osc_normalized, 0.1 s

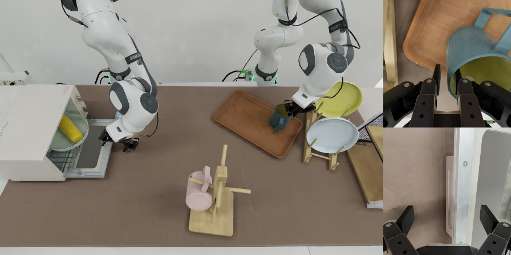R 534 -357 41, -1 -54 -84, -1 -84 54, 88. L 389 438 85, -19 0 -98, -12 -99 3, 20. Camera 1049 -55 881, -59 3 -81, 2 100 2

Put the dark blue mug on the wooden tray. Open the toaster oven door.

[0.000, 0.000, 0.000, 0.000, 0.000, 0.000, -0.99, -0.004, -0.004, 0.017, 0.007, 0.001, 0.002, 0.09]
